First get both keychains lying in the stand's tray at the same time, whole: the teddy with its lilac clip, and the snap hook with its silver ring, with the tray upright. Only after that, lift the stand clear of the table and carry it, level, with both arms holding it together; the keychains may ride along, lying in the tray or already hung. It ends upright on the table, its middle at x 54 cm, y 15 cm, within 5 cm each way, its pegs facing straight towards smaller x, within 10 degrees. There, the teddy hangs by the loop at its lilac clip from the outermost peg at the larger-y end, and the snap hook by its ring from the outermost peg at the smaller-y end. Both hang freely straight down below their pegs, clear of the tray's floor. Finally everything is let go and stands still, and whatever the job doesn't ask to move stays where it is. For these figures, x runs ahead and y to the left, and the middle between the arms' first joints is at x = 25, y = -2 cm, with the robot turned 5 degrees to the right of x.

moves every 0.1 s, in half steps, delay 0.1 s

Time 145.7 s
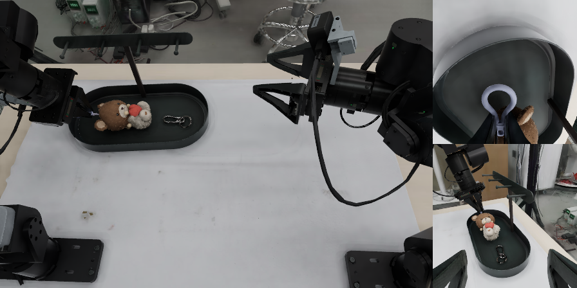C561 R517588333407512536536501593068 L432625338524593529524465591010

L497470491529526534491
L495468494531526535491
L497466495531526535491
L497464495529526534491
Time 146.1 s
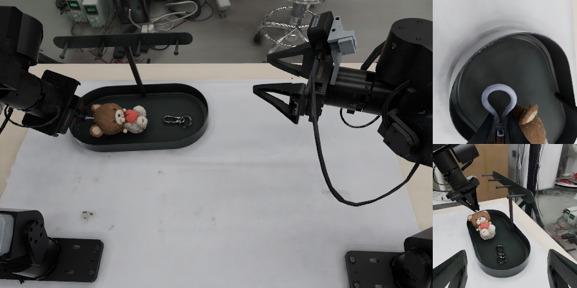C561 R517588333407512536536501593068 L431622336512591539540460582010

L499462497529526534491
L500460500529528534491
L501458503529528534491
L501456503529530534491
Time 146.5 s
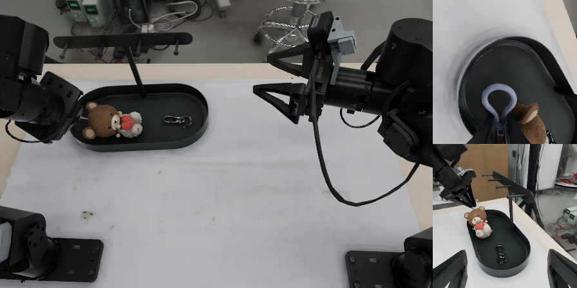C561 R517588333407512536536501593068 L430617334500585553560458568010

L503454503529530534491
L505452504529530534491
L506452506529530534491
L506452506529530534491
